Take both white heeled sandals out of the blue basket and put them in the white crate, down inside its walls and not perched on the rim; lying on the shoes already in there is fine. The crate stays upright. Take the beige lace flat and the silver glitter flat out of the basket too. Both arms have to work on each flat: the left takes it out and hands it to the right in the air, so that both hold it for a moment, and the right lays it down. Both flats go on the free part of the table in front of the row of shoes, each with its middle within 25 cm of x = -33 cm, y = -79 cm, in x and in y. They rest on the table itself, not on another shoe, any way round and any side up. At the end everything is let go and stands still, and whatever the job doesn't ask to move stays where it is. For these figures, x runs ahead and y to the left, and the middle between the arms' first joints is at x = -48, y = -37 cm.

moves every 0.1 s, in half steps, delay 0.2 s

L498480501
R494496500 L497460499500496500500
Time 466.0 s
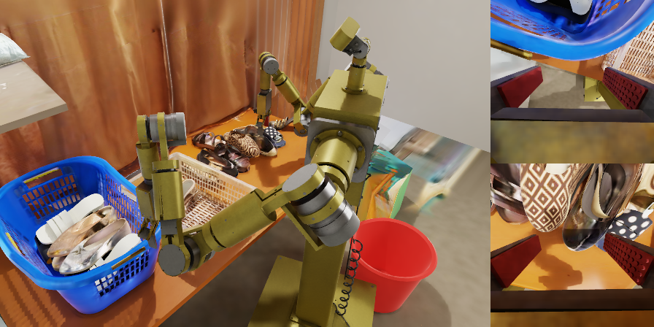C535 R522714623500600501535499594085e566685617 L442689427500600502542498591085e461660386

R494496500 L477460507501480497500e479444485
R497496499 L460468514500466496500e479436474
R497496499 L445482514500452496500
R496498500 L435494522502446495500
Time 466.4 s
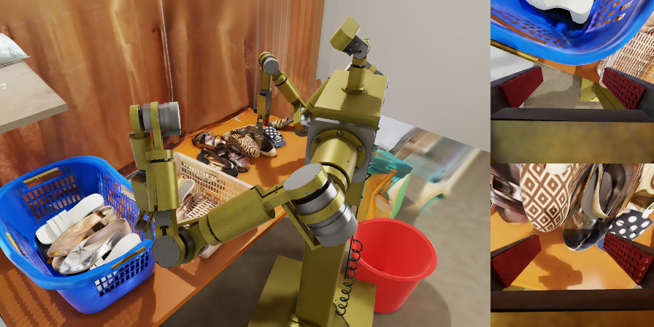C535 R522714623500600501535499594085e566685617 L438682429501600503528497596085e459653387

L432502525502444495500
L432502523502440495500e490466517
L437508521501440493500e492472518
L438514517502442495500
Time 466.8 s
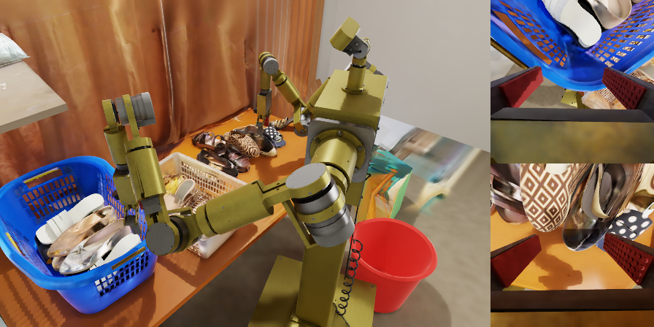C535 R522714623500600501535499594085e566685617 L423681435502600507485493599085e457646389

L444532516505442496500
L449546512507442495500
L461568509505450496500
L469584508503458497500
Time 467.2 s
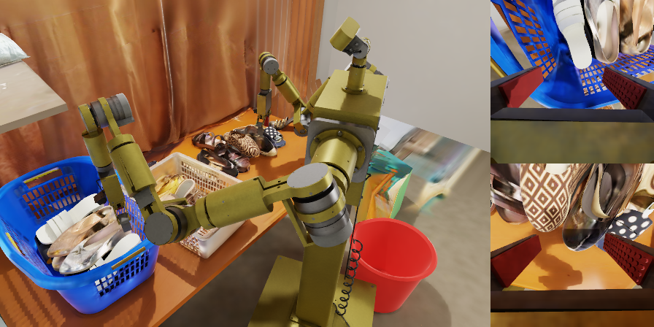C535 R522714623500600501535499594085e566685617 L410687439501599512444491582085e456645392

L485574506501476497500
L499556503501492497500
L503530501
L503510497e503510507
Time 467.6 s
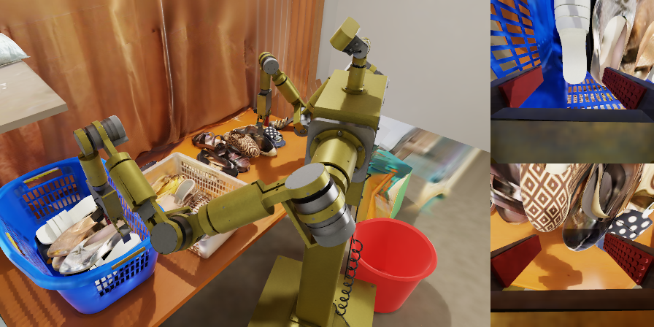C535 R522714623500600501535499594085e566685617 L405702441500599514429490569085e458652392

Le501506508
L504502500
L504502499
hold
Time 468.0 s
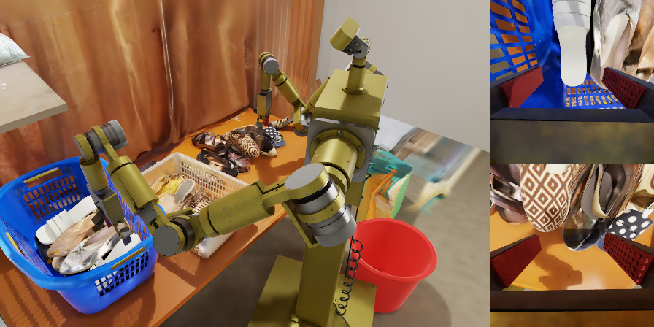C535 R522714623500600501535499594085e566685617 L405702441500599515428490569085e459654393

L503524501
L502548506
L504562505499502498500
L505568507
L505560507
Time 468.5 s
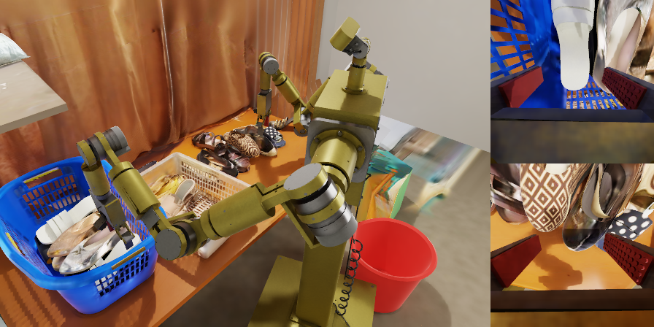C535 R522714623500600501535499594085e566685617 L405710442500599515429490569085e460657393

L504550505
L501542504
L502540506
L503524503499500498460
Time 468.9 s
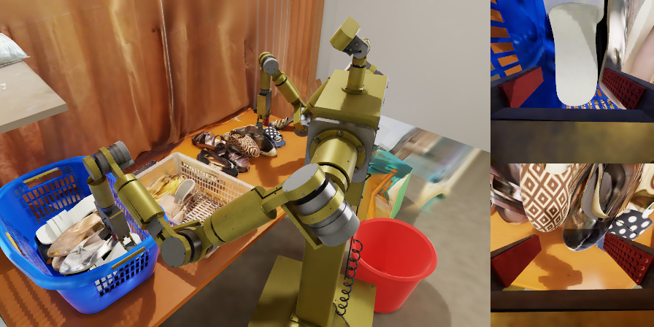C535 R522714623500600501535499594085e566685617 L405721443501599514429490569085e462662392

L502508499499500498460
L502502499500500500460
L502500499500500500460
L502500499500500500460
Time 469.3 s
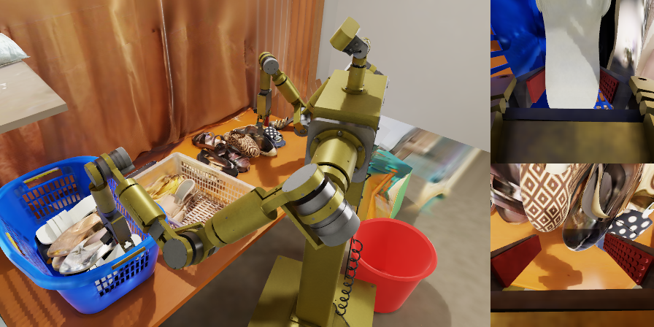C535 R522714623500600501535499594085e566685617 L405724444501599514429491569063e463664393

L500500500500500500460
hold
L499478498
L501456497
L503418497500498504490
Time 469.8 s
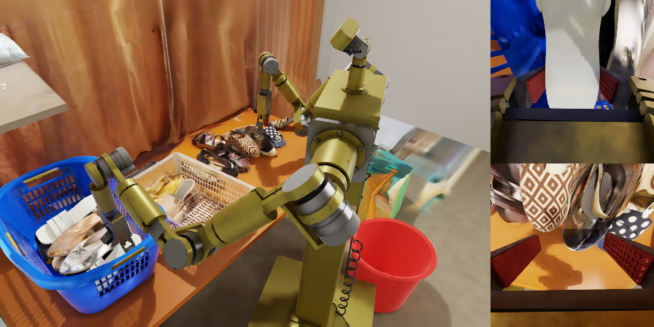C535 R522714623500600501535499594085e566685617 L406723443502599514429492570063e462663393

L504390494500496506490
L510374503506492515490
L515368509509488522490
L526374522509488527490
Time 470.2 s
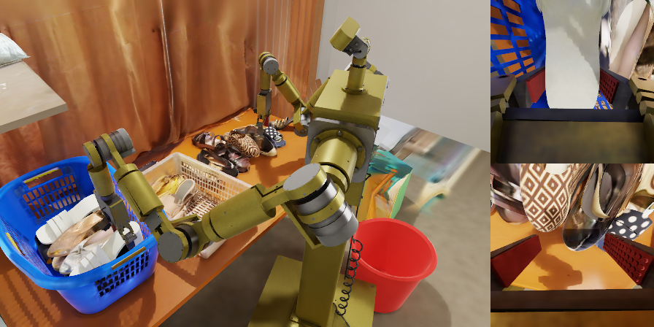C535 R522714623500600501535499594085e566685617 L408701443496599515427487567063e460658394

L535378533507486527490
L555410551505488522490
L571438564500490515490
L588466579494492507490
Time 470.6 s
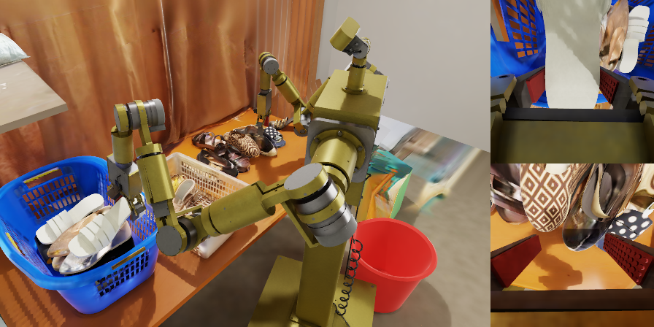C535 R522714623500600501535499594085e566685617 L418676450475595517423470556063e460655403

L597480590491494499490
L602492593491496495490
L604498592491496493490e525478594
L603504590489494489490e528474586
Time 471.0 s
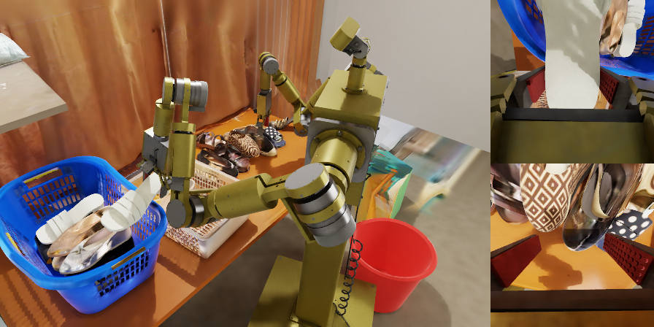C535 R522714623500600501535499594085e566685617 L436673466475596511420473553063e464653420

L602506586489496489490
L603516590489496489490
L603524590490496487490
L598544583493496483490e540496555
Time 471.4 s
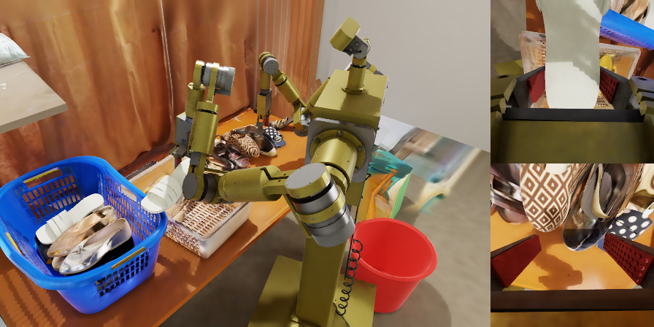C535 R522714623500600501535499594085e566685617 L458674485483598502415484551063e471649438

L592560579495498483490e523496530
L570576560496498484490
L554588547497498486490
L529574525497498493490
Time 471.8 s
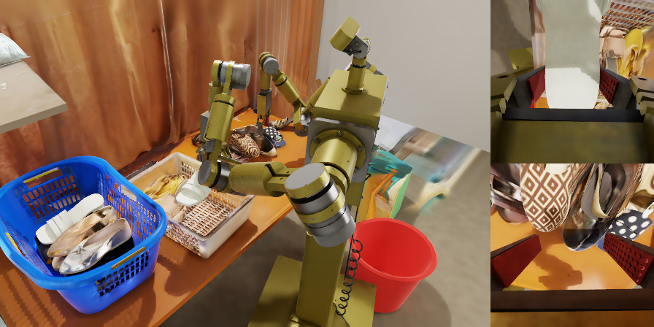C535 R522714623500600501535499594085e566685617 L477686502495600499413496550063e478650448

L511554506
L504528500
L502508499
hold
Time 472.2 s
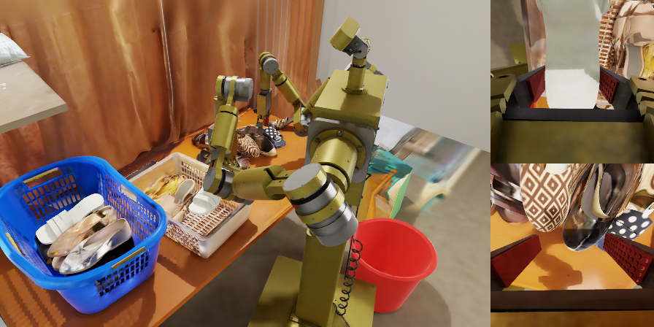C535 R522714623500600501535499594085e566685617 L481699505499600497413500549063e481655448

hold
L500520500
L498538501502498499490
L497568499
L497592499502498499490e523570476
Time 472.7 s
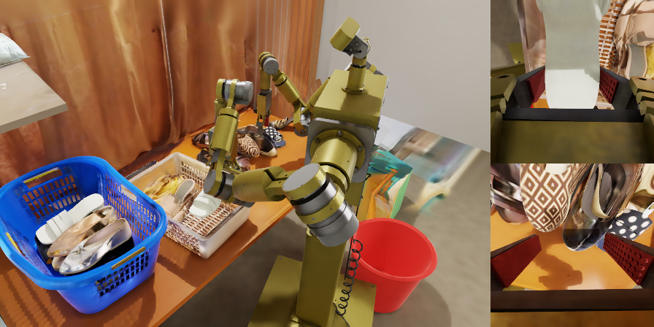C535 R522714623500600501535499594085e566685617 L480702505498600497412500548063e482660447

L499602496e532578477
L506604498
L503580497
L500556496
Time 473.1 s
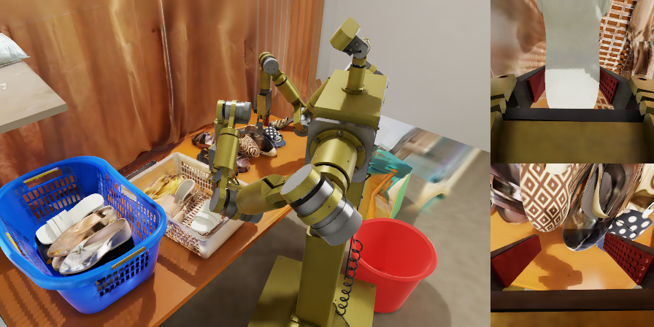C535 R522714623500600501535499594085e566685617 L480722506499600499412499547063e485671442

L501540497e531536496
L502536499e537536500
L507532501
L502528499
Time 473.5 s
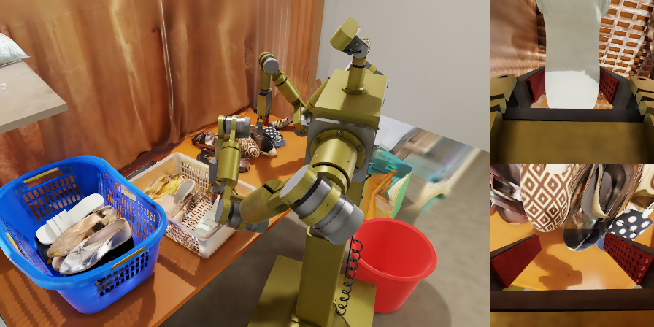C535 R522714623500600501535499594085e566685617 L480733504499600498412500547063e488677439

L500516500502500499514
L500506500500500500513e516512502
L500502500500500500513e516508507
L504500500501500497507
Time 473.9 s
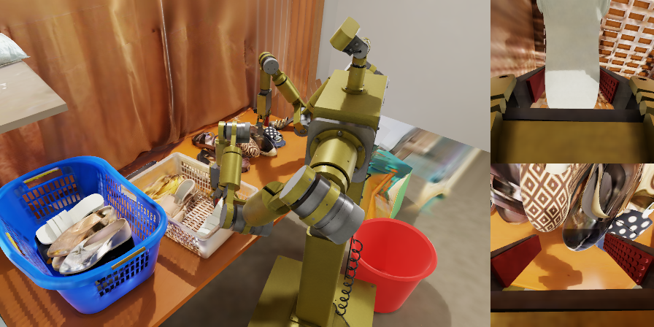C535 R522714623500600501535499594085e566685617 L479736505498600499412499547068e491680439

hold
hold
hold
hold
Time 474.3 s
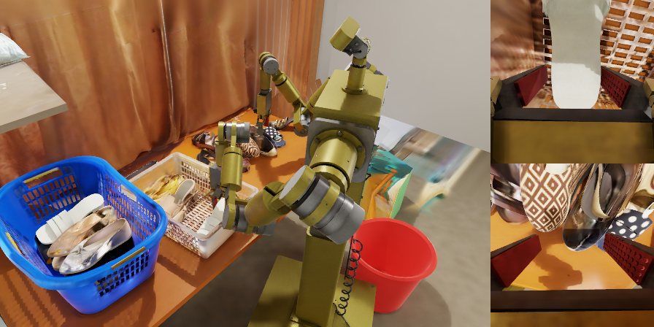C535 R522714623500600501535499594085e566685617 L480736505499600499412500547074e492681440

L500476500
L501454502
L491420499
L480396493501502502500
L451392479501504502507
